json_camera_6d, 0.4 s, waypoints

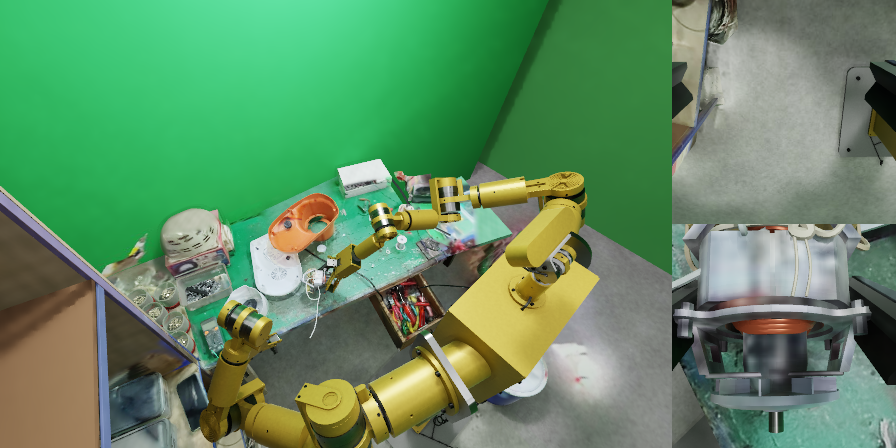R -61 213 1235, -57 49 66, 4 -79 61, 69. L -234 432 1029, 1 62 79, 76 -51 40, 91. Camera 1190, 0 -61 -79
{"right": {"position": [-0.061, 0.213, 1.235], "rotation": [-0.822, -0.374, -0.429, 0.038, -0.788, 0.615], "gripper": 0.069}, "left": {"position": [-0.234, 0.432, 1.029], "rotation": [-0.650, -0.594, 0.473, 0.760, -0.513, 0.399], "gripper": 0.091}}

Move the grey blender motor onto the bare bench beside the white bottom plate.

{"right": {"position": [-0.073, 0.258, 1.259], "rotation": [-0.824, -0.369, -0.429, 0.030, -0.786, 0.618], "gripper": 0.028}, "left": {"position": [-0.234, 0.432, 1.029], "rotation": [-0.651, -0.595, 0.472, 0.759, -0.514, 0.400], "gripper": 0.091}}
